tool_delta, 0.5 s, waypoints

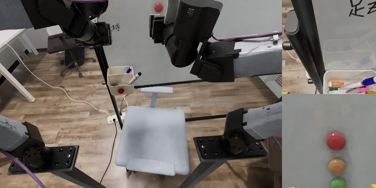R 63 166 443, -10 -6 99, 99 5 10, 48. L -162 225 465, -8 56 82, 100 3 7, 48. Camera 1418, -4 75 66, 100 6 0

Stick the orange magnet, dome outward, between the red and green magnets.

R483507494498495492499 L500500500500500500501
